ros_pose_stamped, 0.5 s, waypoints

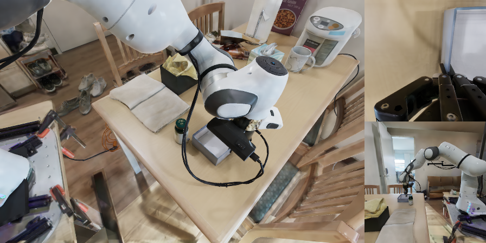R 659 -235 33, -1 1 -100, -18 98 1, 3. Camera 347 -418 586, 31 53 -78, 87 -50 1
pose: {position: {x: 0.6595, y: -0.2354, z: 0.0333}, orientation: {x: 0.092, y: -0.996, z: -0.003, w: 0.007}}
gripper: {position: 0.0028}

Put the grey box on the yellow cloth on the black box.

pose: {position: {x: 0.6664, y: -0.2551, z: 0.1667}, orientation: {x: 0.095, y: -0.995, z: -0.001, w: 0.004}}
gripper: {position: 0.0002}
